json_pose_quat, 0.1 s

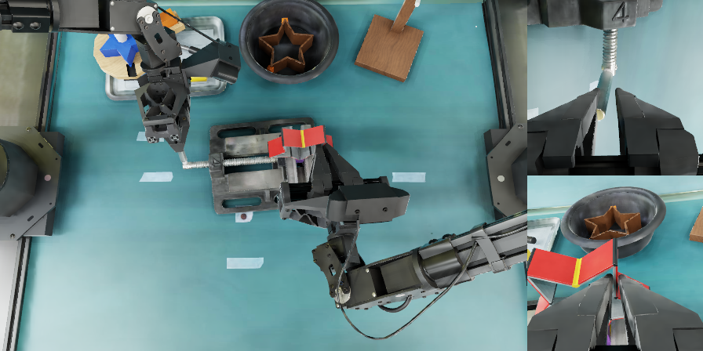R 27 -73 134, 96 12 -24, 8 -99 -15, 3. L 54 150 85, -50 -6 -86, -86 -11 51, 11. Camera -139 0 674, 23 2 -97, 0 -100 -2
{"right": {"position": [0.027, -0.073, 0.134], "rotation": [0.085, -0.787, 0.013, -0.611], "gripper": 0.003}, "left": {"position": [0.054, 0.150, 0.085], "rotation": [0.194, 0.724, -0.638, -0.175], "gripper": 0.011}}

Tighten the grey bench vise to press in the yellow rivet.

{"right": {"gripper": 0.000}, "left": {"position": [0.045, 0.150, 0.088], "rotation": [0.154, 0.728, -0.654, -0.139], "gripper": 0.005}}
